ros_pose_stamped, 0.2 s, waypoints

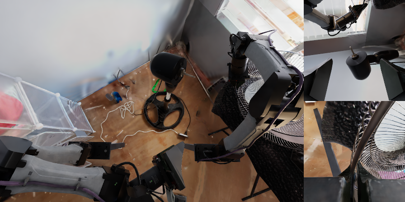R 317 -409 81, -16 -39 -91, -13 -90 41, 2. L 29 -86 236, 49 -85 -21, -14 16 -98, 87. Camera 57 -9 726, 27 2 -96, 2 -100 -2
right_pose: {position: {x: 0.3166, y: -0.4087, z: 0.0809}, orientation: {x: 0.973, y: -0.083, z: -0.065, w: 0.205}}
right_gripper: {position: 0.0025}
left_pose: {position: {x: 0.0291, y: -0.0855, z: 0.2356}, orientation: {x: -0.216, y: 0.746, z: -0.611, w: 0.150}}
left_gripper: {position: 0.0870}

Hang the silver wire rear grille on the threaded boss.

right_pose: {position: {x: 0.3171, y: -0.4087, z: 0.0810}, orientation: {x: 0.973, y: -0.082, z: -0.064, w: 0.205}}
right_gripper: {position: 0.0000}
left_pose: {position: {x: 0.0222, y: -0.0826, z: 0.2402}, orientation: {x: -0.210, y: 0.741, z: -0.620, w: 0.148}}
